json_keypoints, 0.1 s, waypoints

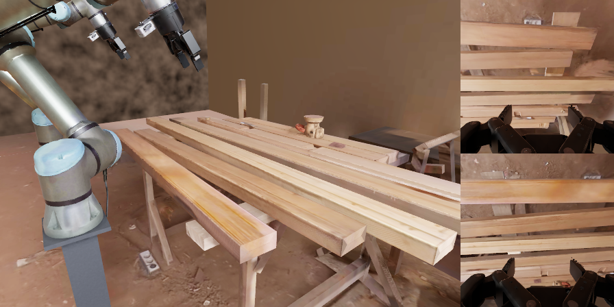R 371 -360 417, 48 0 -88, 3 100 1, 88. L 373 363 429, 51 -1 -86, -2 100 -2, 88. Camera -16 -1124 463, 52 78 -34, 83 -56 0
{"right": {"points": [313.5, -359.9, 522.2, 369.5, -413.7, 416.1, 372.6, -306.2, 417.7]}, "left": {"points": [311.6, 364.2, 532.0, 371.5, 417.2, 427.5, 373.7, 309.6, 429.7]}}

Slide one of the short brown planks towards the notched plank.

{"right": {"points": [313.2, -363.5, 519.8, 369.3, -414.1, 413.8, 372.2, -312.9, 415.3]}, "left": {"points": [312.0, 368.8, 530.2, 371.9, 421.8, 425.7, 374.1, 314.3, 427.9]}}
